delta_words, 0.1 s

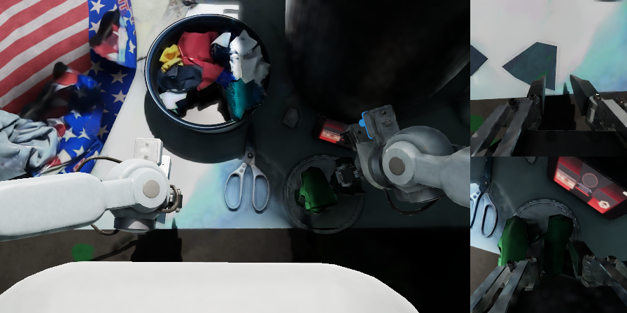R 212 1081 287, -16 97 18, 94 9 32, 32. L -139 1129 239, 2 99 14, 100 -1 -5, 33. Camera 1174, 0 96 29, 100 0 0

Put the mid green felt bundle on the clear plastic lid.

R down 11 near 3 tipaway 0 close 32 L left 2 tipaway 0 open 1
